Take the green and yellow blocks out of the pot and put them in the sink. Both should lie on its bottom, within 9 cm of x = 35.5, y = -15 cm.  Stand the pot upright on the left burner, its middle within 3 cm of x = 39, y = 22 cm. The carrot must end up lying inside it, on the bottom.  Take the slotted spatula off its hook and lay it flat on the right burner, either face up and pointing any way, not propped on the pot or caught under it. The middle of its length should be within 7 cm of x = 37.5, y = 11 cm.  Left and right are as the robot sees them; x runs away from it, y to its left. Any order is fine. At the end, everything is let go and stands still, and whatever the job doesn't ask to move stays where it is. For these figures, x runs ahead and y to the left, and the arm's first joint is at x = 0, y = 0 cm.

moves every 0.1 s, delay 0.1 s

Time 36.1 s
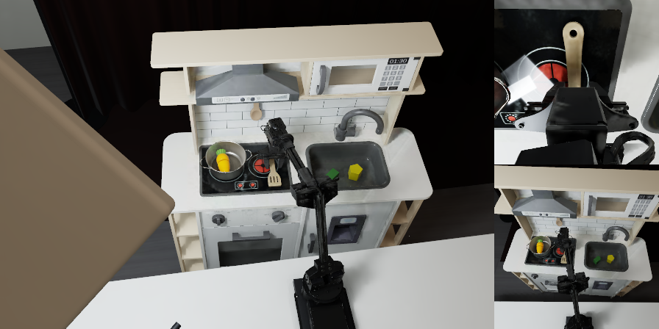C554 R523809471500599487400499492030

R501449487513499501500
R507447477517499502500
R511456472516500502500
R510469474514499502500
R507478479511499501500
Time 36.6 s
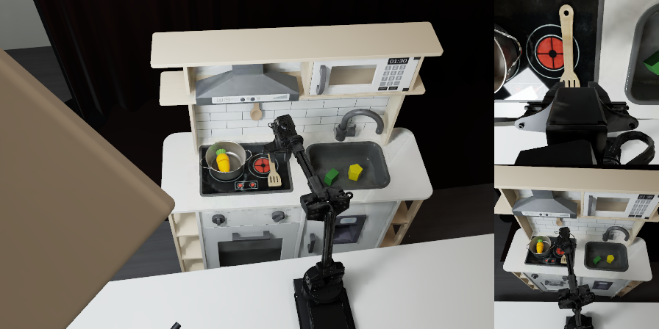C554 R527792464498600503400498493030

R505481484510499501500
R503486489507499501500
R501488490506499501500
R500492494504499500500
R499493497503499500500
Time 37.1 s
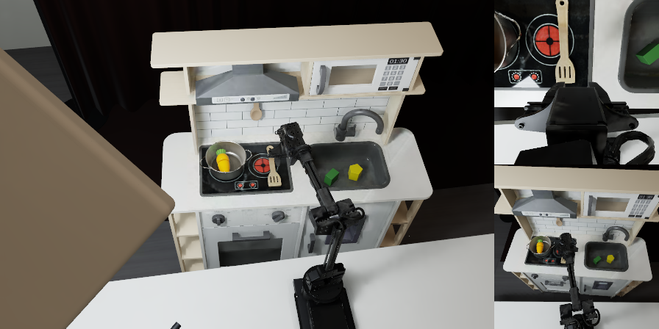C554 R530787458497599512400497493030

R499494498
R499494498
R498494498
R498495498
R499495498
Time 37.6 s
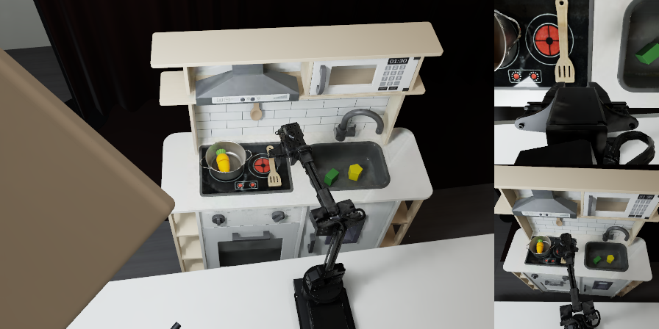C554 R530787458497599513400497493030

R498494498503499500500
R498494498
R498495498
R499495499
R498495498
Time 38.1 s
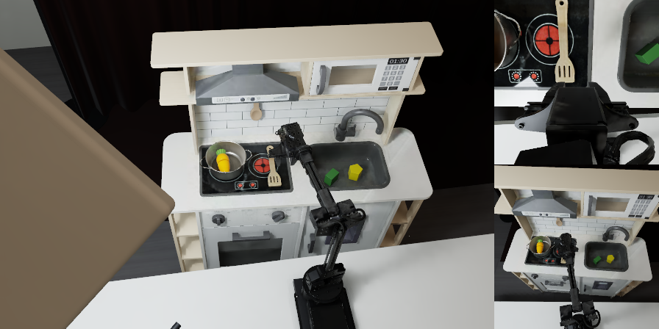C554 R530787458497599513400497493030

R498496498
R498495498
R498495498
R499495498
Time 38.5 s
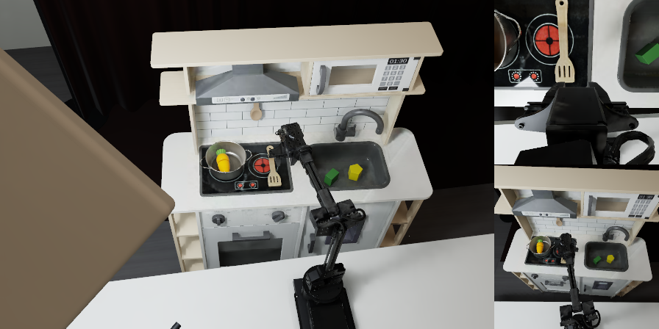C554 R530787458497599513400497493030

R498495499
R498495498
R498495498
R498495498
R499495498
R498495498
R498495499
done
